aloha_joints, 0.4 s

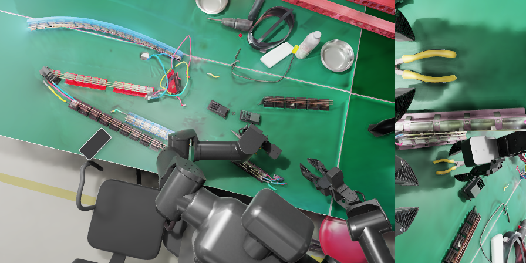R joints -12 -70 46 -120 -35 21 21, 343 -151 188, 27 65 -71, 93 -38 1, 30. L joints -19 22 -61 -92 -51 50 -71, 320 85 26, 0 -4 -100, -100 9 0, 66. Camera 77 220 1512, 10 6 -99, 54 -84 1
[-0.336, 0.381, -1.071, -1.603, -0.895, 0.878, -1.246, 0.63, -0.207, -1.222, 0.809, -2.089, -0.614, 0.373, 0.372, 0.29]

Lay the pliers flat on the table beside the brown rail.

[-0.332, 0.371, -1.068, -1.573, -0.883, 0.862, -1.225, 0.59, -0.207, -1.222, 0.809, -2.089, -0.614, 0.373, 0.372, 0.29]
